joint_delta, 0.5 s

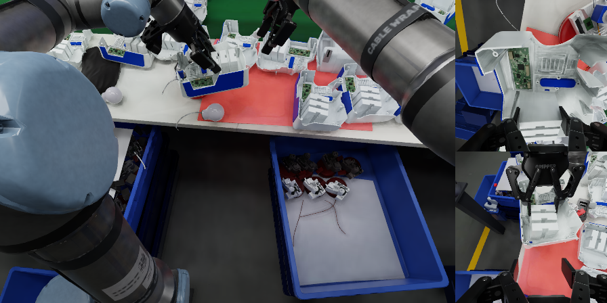R joints -62 -122 -68 -80 121 -75, 627 26 245, -24 45 -86, 96 24 -14, 68. L joints -80 -107 -95 -72 61 -96, 604 150 191, 1 -48 -88, 95 27 -14, 59. Camera 75 -10 755, 43 14 -89, 15 -99 -8

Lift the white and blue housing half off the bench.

R500500500500500500501 L448488502531494453460
